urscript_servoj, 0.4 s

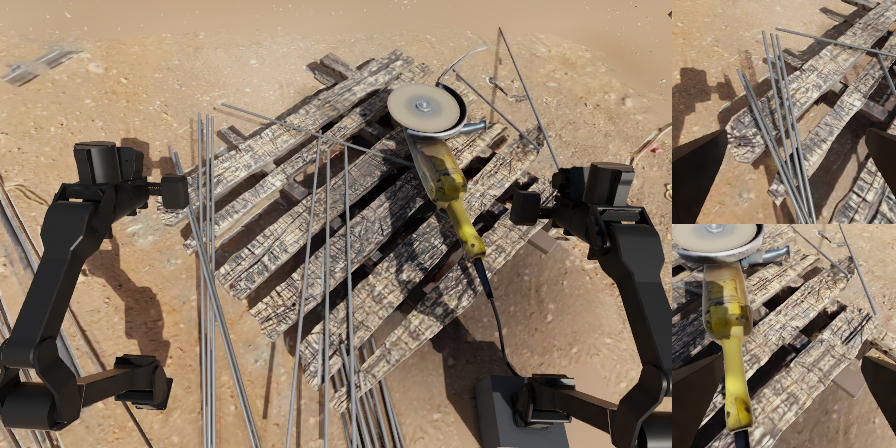R joints 1 70 74 -44 0 1, 353 -394 274, 77 2 -64, 1 -100 -1, 86. L joints -1 69 75 -43 0 0, 355 393 284, 79 -2 -62, -1 -100 1, 86. Camera -133 9 939, 53 2 -85, 4 -100 1
servoj([0.0169, 1.2207, 1.2876, -0.7630, 0.0004, 0.0132]) # right
rq_move(0) # right
servoj([-0.0128, 1.2120, 1.3067, -0.7586, 0.0058, -0.0070]) # left
rq_move(0) # left

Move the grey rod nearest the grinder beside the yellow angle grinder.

servoj([0.1872, 1.2251, 1.3005, -0.8305, 0.1209, 0.1178]) # right
rq_move(155) # right
